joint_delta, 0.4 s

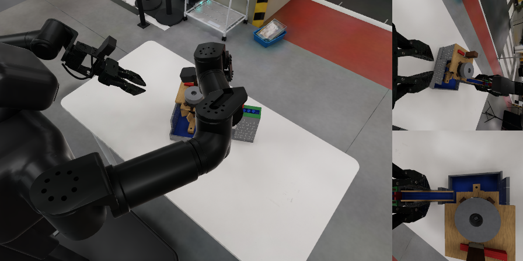R joints -90 -22 101 -71 5 23 78, 577 -138 145, 8 -15 -99, 88 48 0, 26. L joints -21 69 -24 -134 74 49 7, 432 139 202, 53 -55 -65, -72 -70 0, 26. Camera 17 -490 976, 42 37 -83, 65 -76 -1

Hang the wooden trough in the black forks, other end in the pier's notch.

R502502502502501499497513 L500500500500500500500501
